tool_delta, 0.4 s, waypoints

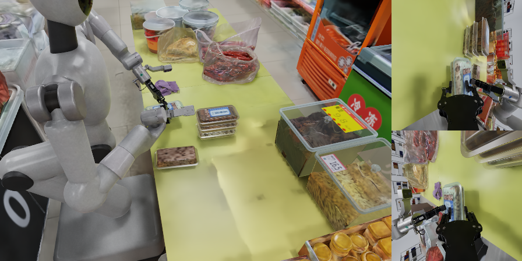R -130 801 939, 11 61 79, 22 76 -62, 40. L -156 802 1018, 60 61 -52, 25 -76 -60, 41. Camera 887, 0 70 72, 100 0 0

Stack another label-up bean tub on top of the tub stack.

R568448441501500499492 L550595486497499502489
